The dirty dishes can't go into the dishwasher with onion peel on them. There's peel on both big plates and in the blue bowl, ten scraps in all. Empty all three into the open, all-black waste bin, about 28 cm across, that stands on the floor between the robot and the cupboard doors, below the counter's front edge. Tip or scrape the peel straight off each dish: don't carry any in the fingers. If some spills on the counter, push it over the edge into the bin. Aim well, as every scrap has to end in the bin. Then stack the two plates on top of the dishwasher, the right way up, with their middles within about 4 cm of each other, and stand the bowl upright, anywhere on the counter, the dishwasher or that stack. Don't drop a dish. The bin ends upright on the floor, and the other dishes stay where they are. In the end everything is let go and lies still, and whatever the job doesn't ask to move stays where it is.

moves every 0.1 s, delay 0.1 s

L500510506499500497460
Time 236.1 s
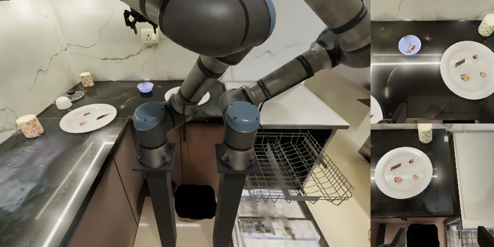C535 R537543455504587549600498495088 L454541489502588548600500496088

L500520513498500493460
L500538524496500487460
L501553533494500481490
L501571542492500474466
L502585547491499469482
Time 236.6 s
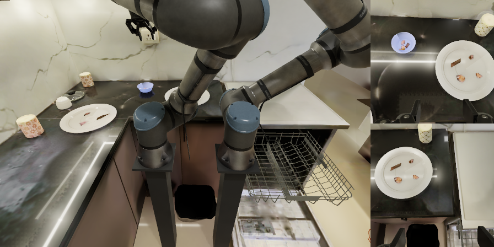C535 R537543455504587549600498495088 L454548494510589545599491496052

L502598548490498464490
L502606546489497461490
L503610538489495458500
L503612531489493457500
L504611521490492456500
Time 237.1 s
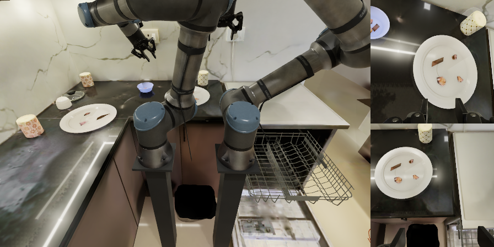C535 R537543455504587549600498495088 L454577507542583537589455501038

L504609513491490456500
L504606507492490457500
L505604503492490459500
L507597502494491466500
L509591503496493472500
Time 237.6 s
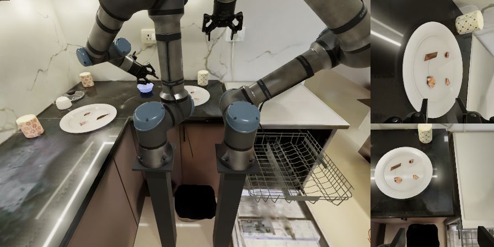C535 R537543455504587549600498495088 L455610512571561534560421514038

L509577503498495481500
L510566503499497487500
L508545502500498492500
L505529501500499496500
L503516501
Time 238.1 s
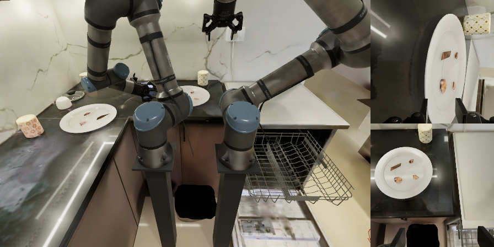C535 R537543455504587549600498495088 L458632513581546537543411519038

L502508500
L501504500
hold
hold
hold
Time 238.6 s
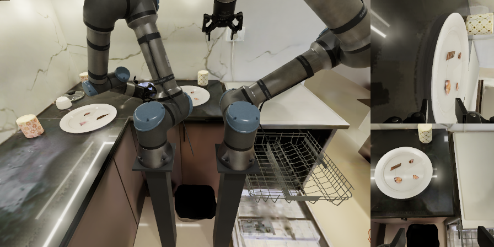C535 R537543455504587549600498495088 L458635513581546537541411519038

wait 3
L505504503
L511510506
L517515510
L522520512
L524518513
L524515513
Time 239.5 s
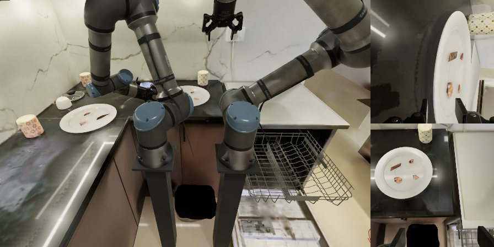C535 R537543455504587549600498495088 L462638515581546537541411519038

L523510512
L522507511
L520504509
L519503508
L513502506
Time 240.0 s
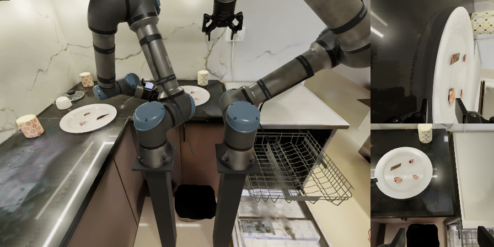C535 R537543455504587549600498495088 L469641518581546537541411519038

L509501504
L505501502
L502500501
hold
hold
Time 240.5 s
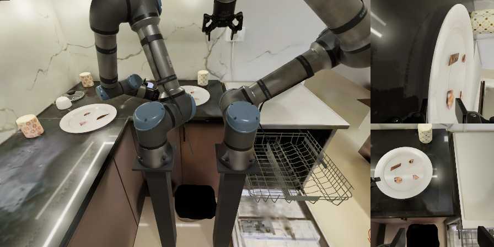C535 R537543455504587549600498495088 L471642520581546537541411519038

hold
L500500500500500500463
L500499500500500500463
L500499500500500500463
hold
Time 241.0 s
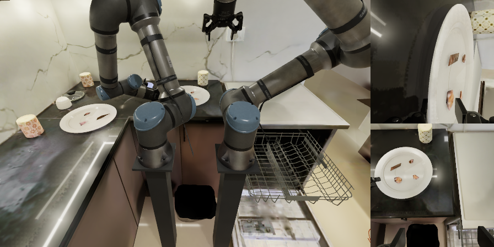C535 R537543455504587549600498495088 L471642520581546537541411519029

L500498500500500500478
L500497500500500500492
L500494500501500497492
L500490500503500494492
L500483501505500489492
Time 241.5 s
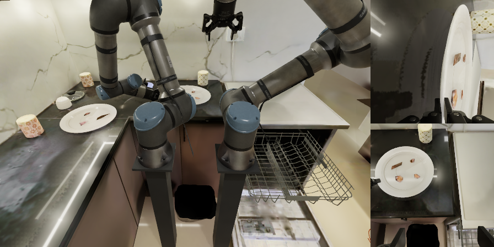C535 R537543455504587549600498495088 L472641519581545537541411519008

L499477501507500486493
L499469501508500483493
L499463501508500482494
L498469502507499486494
L498478502505499491494
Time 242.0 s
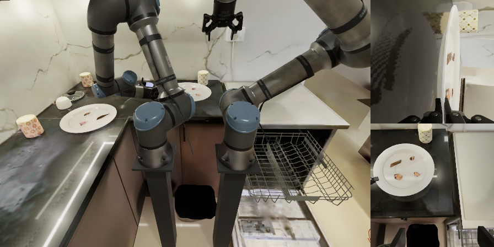C535 R537543455504587549600498495088 L472634519587530539527405513006

L498487502503499495494
L498493501
L498496501
L498498501
L499499501
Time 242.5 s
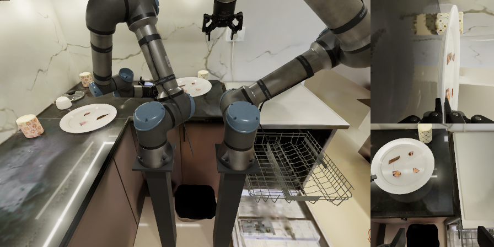C535 R537543455504587549600498495088 L472629519588523540521403510006

hold
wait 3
R512503501499501500500 L493498494499504501494
R524506502499502500500 L486495487499508502494
R539509503498503501500 L474490477499515503494
R551512503497504501500 L465487468499520504494
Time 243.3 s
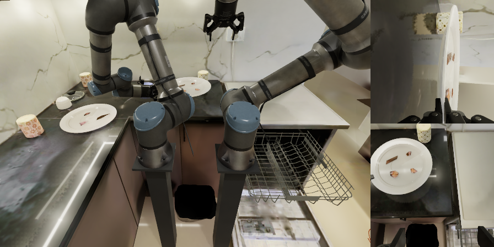C535 R539543455504587548600498494088 L470629519589524538522403509006

R556513504497505501500 L452483459499526506494
R557514504497505501500 L443481451499531507494
R556513504497505501500 L433482445499534509494
R554513504497505501500 L425483442499537510494
R554513504498504501500 L419488441500538511494
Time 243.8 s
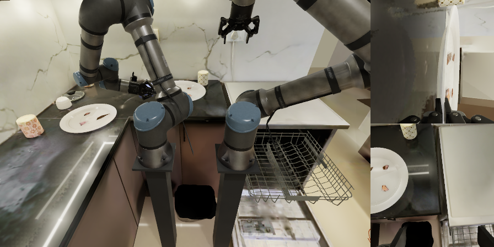C535 R555547456506589545599499489088 L456624507594531513531405503006

R554513504498504501500 L415492442500538512494
R556513504498504501500 L418496447501535512494
R559514505497505501500 L422499452501532512494
R564515505497505501500 L433500459501527510494
R568516505497506501500 L443501466501523508494
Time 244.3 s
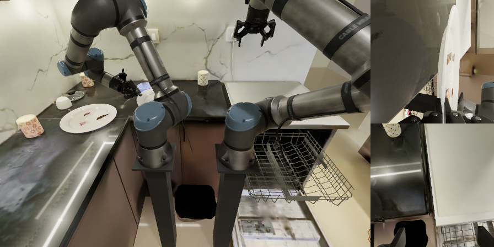C535 R571551458507590542599500485088 L432622491588543479542410489006

R575518506496506502500 L462496475502516508494
R581519506496507502500 L478491483502510508494
R586520506496507502500 L491488489503505508494
R589521506496507502500 L498485494503503508494
R590521506496507502500 L502486495503501507494
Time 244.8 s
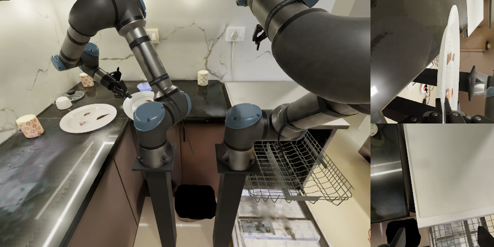C535 R593556459508592537598500478088 L421620484579551467547414480006

R591521506496507502500 L504487496503501507494
R591521505495508502500 L506488496502501506494
R591521505495508502500 L506488496502501506494
R591521505495508502500 L507488496502500506494
R591521505496508502500 L507488497502500506494
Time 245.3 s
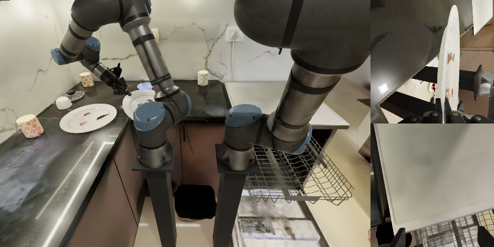C535 R620562461509594532596501470088 L421616483575558468553419477006

R591521506496507501500 L507488497502500506494
R591521506496507501500 L507488497502500506494
R591521506495507501500 L507489496502501506494
R591521506495508502500 L507489496502501506494
R591522506495508502500 L507489496503501506494
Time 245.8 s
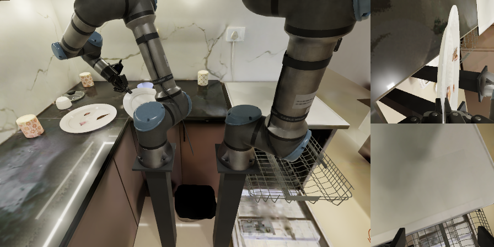C535 R647569463510596527593501463088 L423613482571564470559423475006

R591522506495508502500 L508489496503500506494
R589522505496507502500 L508489496503500506494
R587521505496507501500 L508489495502500506494
R577519504496506501500 L509488495502500506494
R566516503496505501500 L510487495502501507494
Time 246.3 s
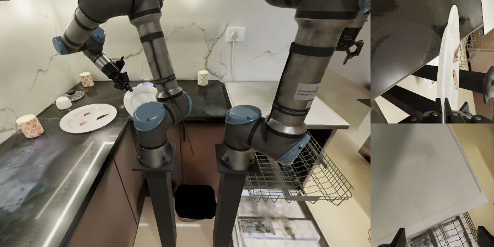C535 R674575465510597521590501456088 L425609482567569472564428473006

R546512502497504501500 L511486494503501507494
R530508501498503501500 L512484494503501508494
R517504500 L514483493504500509494
R509502500 L515482493504500510494
R504501500 L517480492505500511494
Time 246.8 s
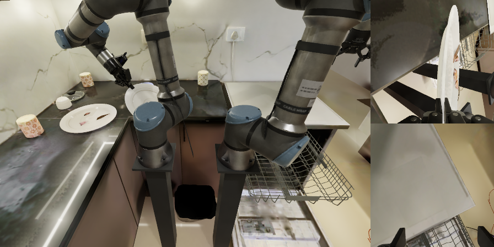C535 R687578466510598518588500452088 L428605480561575474569434470006

R502501500 L519479491505500512494
L521478490505501513494
L523477489506501514494
L526475488506501515494
L528474487506500516494
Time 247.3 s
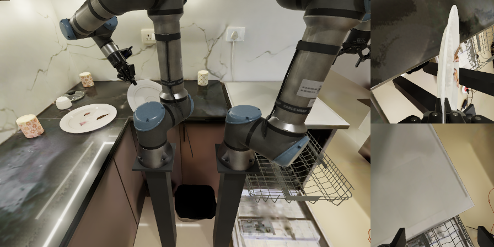C535 R688578466509598518588500452088 L433598478550584479577446467006

L530473486507500516494
L532473485507500516494
L533473485507500516494
L534474484507500517494
L526481488505500513494
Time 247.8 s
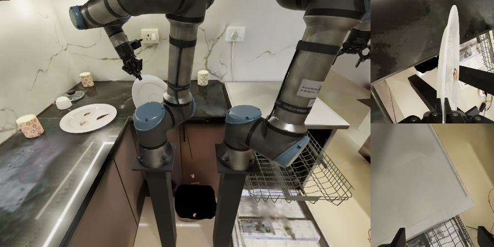C535 R688578466509598518588500452088 L442590474535592485585462463006

L518488491503500509494
L511494494502501505494
L506497496
L503499498
L502500498
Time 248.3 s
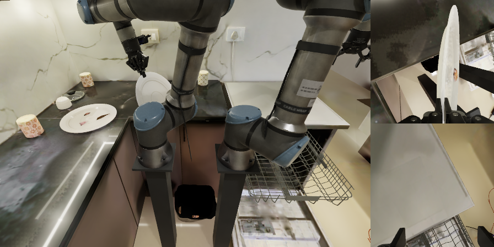C535 R688578466509598518588500452088 L447586472526596489588472462006

hold
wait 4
L505497498500499502494
L510494496502499504494
L519489492503499508494
L527486489504500510494
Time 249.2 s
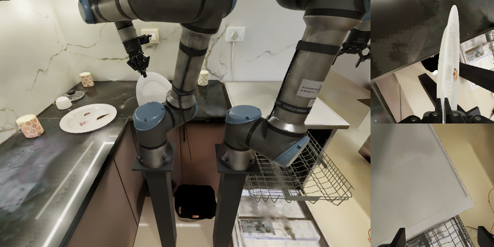C535 R688578466510598518588500452088 L449585471525596489588473462006

L533484486505500512494
L538483484506500514494
L541483482507500515494
L543483481507500515494
L544484481507500515494
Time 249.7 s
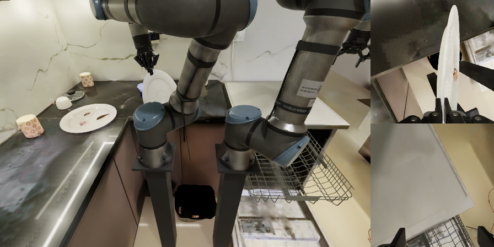C535 R688578466510598518588500452088 L459581467513599494591486461006

L545485481507500515494
L544487481507500515494
L543488481507500515494
L532491486506500511494
L521494491504500507494
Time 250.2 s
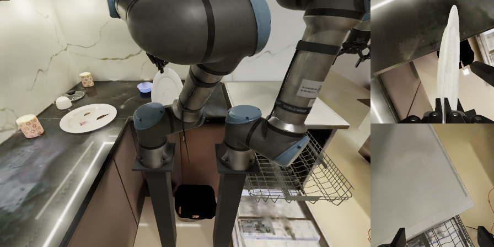C535 R688578466510598518588500452088 L472577461497600500592503460006

L512496495503500504494
L506498498
L503499499
hold
hold
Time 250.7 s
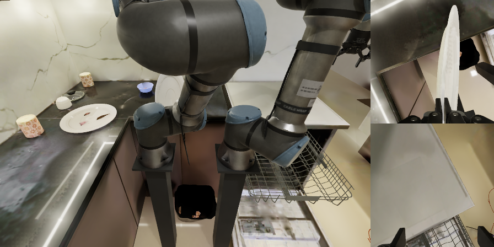C535 R688578466510598518588500452088 L476576459492600503591508460006

hold
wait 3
L504504508498500496494
L509508516496500491494
L518515530493500484494
L525520542490500477494
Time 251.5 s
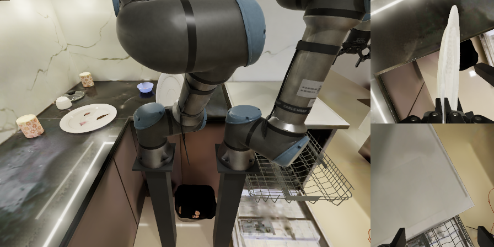C535 R688578466510598518588500452088 L477577461495600502591506460006

L533527556487500470494
L539532566485500465494
L544536574483499461494
L547538578482499458494
L552540581481499457494
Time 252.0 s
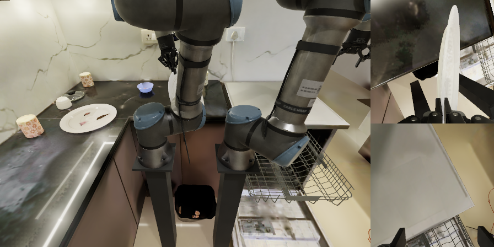C535 R688578466510598518588500452088 L487585477525596489588472461006

L555541582481499456494
L565542581481499456494
L574543579482499457494
L586543572483498460494
L594542566485498464494
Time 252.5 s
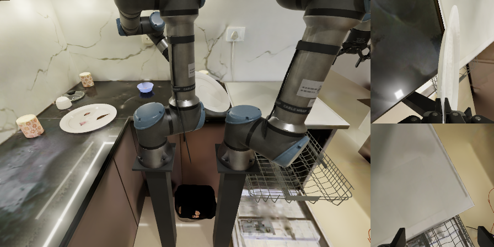C535 R688578466509598518588500452088 L505597501564571472565430471006

L603540554487497469494
L610538545489497474494
L615535532491497480494
L619533523493497485494
L622530514495496490494
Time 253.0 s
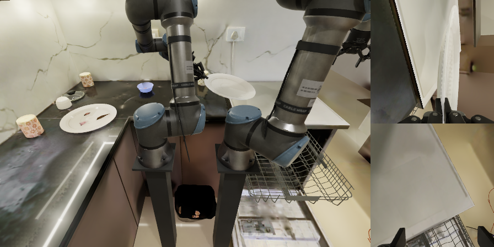C535 R688578466509598518588500452088 L536609517583544466541410483006

L623528507497496493494
L624526502498496494494
L624526499498496495494
L617528497498497496494
L611531496498497497494
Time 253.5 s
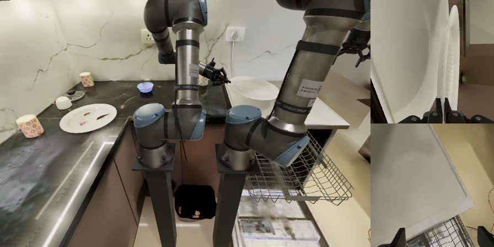C535 R688578466509598518588500452088 L572618520588537469534407487006

L591538495499498498494
L575544495
L552548495
L535550496
L522546496
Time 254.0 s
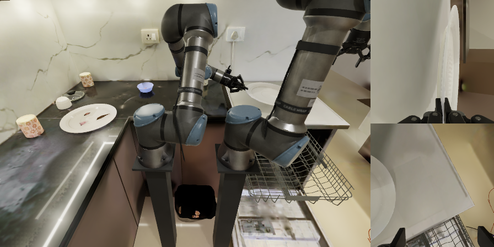C535 R688578466509598518588500452088 L598630519589535470533406489006

L514542497
L509530498
L505519499
L503510500
L502505500
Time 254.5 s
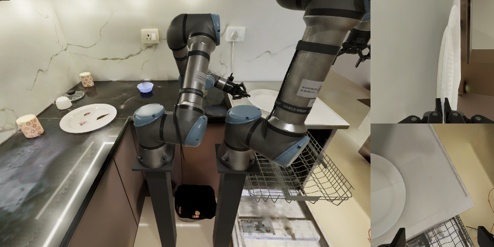C535 R688578466509598518588500452088 L602641518589535470533406489006

L502502500
hold
hold
hold
hold
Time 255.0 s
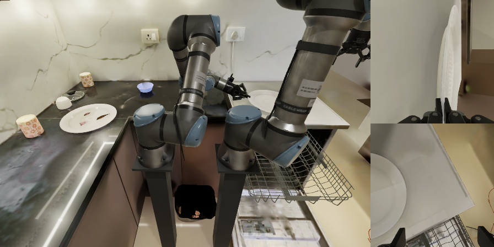C535 R688578466509598518588500452088 L603642518589534470533406489006

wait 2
L500501500501500505532
L500503500503500509532
L500505500504500513532
L501506500506500516532
L493505503505500514518
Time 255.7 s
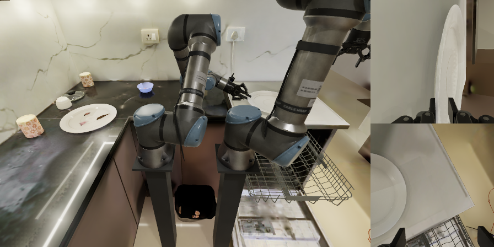C535 R688578466509598518588500452088 L603643518587540471538408488027

L485504506505500512500
L474495509504500509500
L467487511503500507500
L459467513503500508500
L456449513503500510500
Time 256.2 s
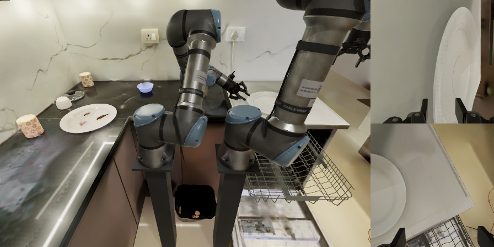C535 R688578466509598518588500452088 L599642520582551473548414484038

L436446516506501515500
L418449519508502520500
L397463522510503524500
L383475524512505526500
L373484525513505528500
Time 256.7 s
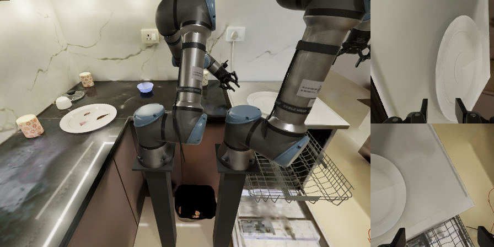C535 R688578466509598518588500452088 L579629525572565476561424477038

L368489526514506528500
L365492527514506529500
L364493527514506529500
L364494526513506529500
L363494526513506529500
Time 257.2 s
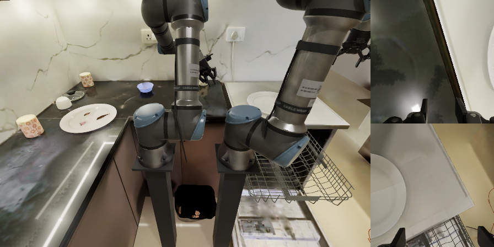C535 R688578466509598518588500452088 L540625534548586483578449464038

L363494526513506529500
L363494526513506530500
L363494527514506530500
L363494527514506530500
L363493527514506530500
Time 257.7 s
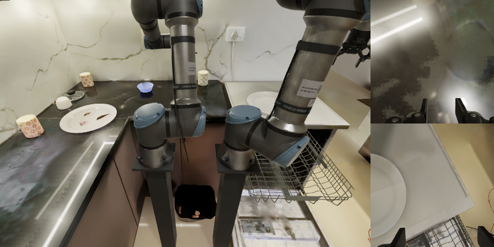C535 R688578466509598518588500452088 L500624543520598495586480453038

L364493526514506529500
L366495526514505529500
L369497526514505530500
L387509523514504529500
L404520521514503529500
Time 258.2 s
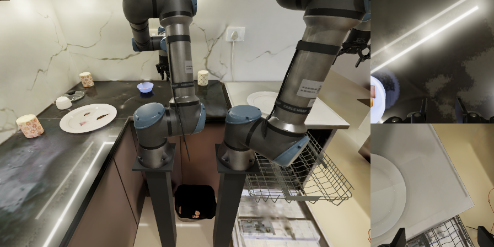C535 R688578466509598518588500452088 L460622552490599510584514448038

L430529516513502526500
L451533513512501522500
L470527507508500516500
L483519503505500510500
L492511501503500505500
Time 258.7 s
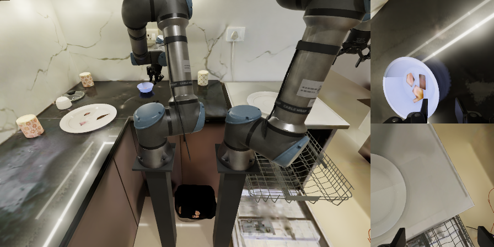C535 R688578466509598518588500452088 L440630557466591523576541450038

L496506499
L498503499
L498502498
L498501498
L499501498
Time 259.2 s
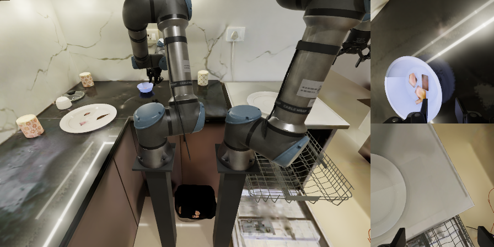C535 R688578466509598518588500452088 L438632557463590525575544451038

hold
hold
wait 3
L497507503
L494514506
L490523509
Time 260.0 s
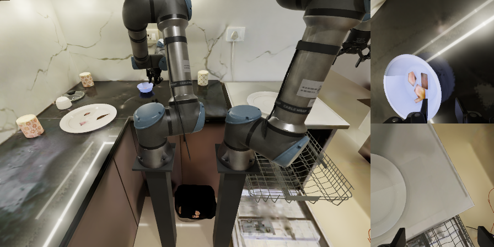C535 R688578466509598518588500452088 L438633557463590525575544450038

L488529511
L487530511
L488528510
L491521508
L494514506
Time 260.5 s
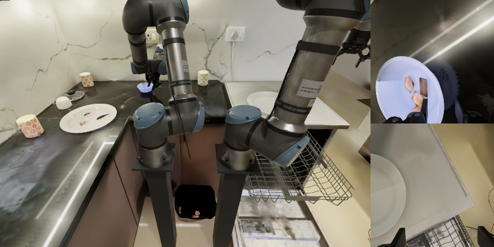C535 R688578466509598518588500452088 L434640559463590525575544450038

L497508504
L499504503
L500501502
hold
hold
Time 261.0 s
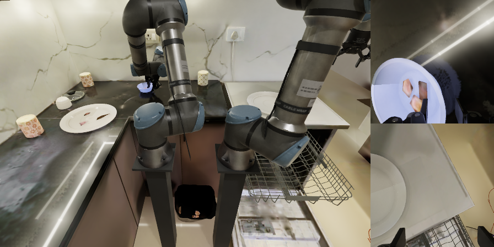C535 R688578466509598518588500452088 L433643560463590525575544451038

hold
L500499500500500500462
L500499500500500500462
L500499500500500500462
L500498500
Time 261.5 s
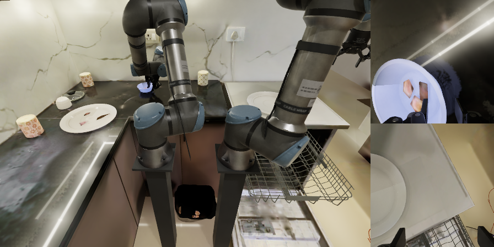C535 R688578466509598518588500452088 L433643561463590525575544451029

L500498500500500500478
L500498499500500500492
L500488500500500501492
L500479500500500501492
L500469500
